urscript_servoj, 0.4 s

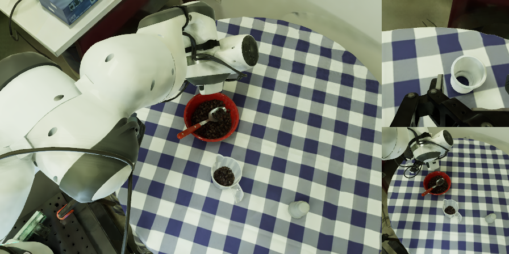R joints 4 53 9 -87 38 122 49, 608 268 66, -28 61 -74, 89 45 3, 80. Camera 346 -188 928, 21 29 -93, 80 -60 0
servoj([0.0689, 0.9310, 0.1618, -1.5143, 0.6649, 2.1244, 0.8496])
rq_move(24)

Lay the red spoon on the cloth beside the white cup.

servoj([0.0948, 0.7029, 0.1162, -1.6811, 0.5050, 2.1187, 0.7129])
